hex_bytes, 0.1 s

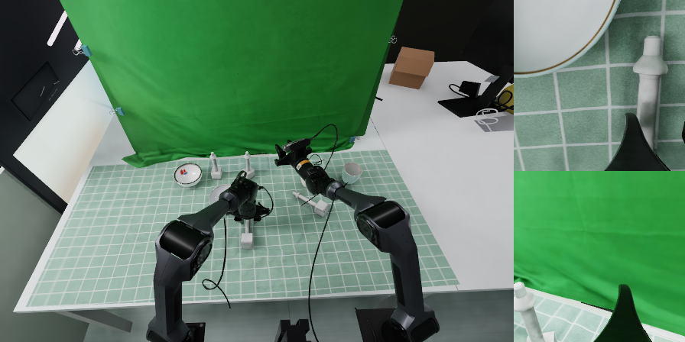R 87 679 680, -43 15 89, 90 0 43, 45. L -47 808 435, 0 100 6, 100 0 -1, 36. Camera 855, -2 77 63, 100 2 0

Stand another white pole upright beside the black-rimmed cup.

8008008008008008008CD8058008268037E9801A5A
